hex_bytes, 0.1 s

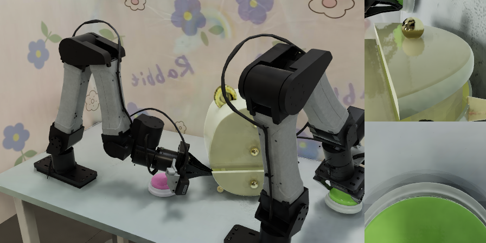R 405 508 753, 39 87 31, 64 0 -77, 69. L 66 476 797, 96 27 -5, -27 96 -1, 0. Camera 549, 0 39 92, 100 0 0

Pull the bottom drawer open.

8008008008008008005B67FF7FA807800800800FFF
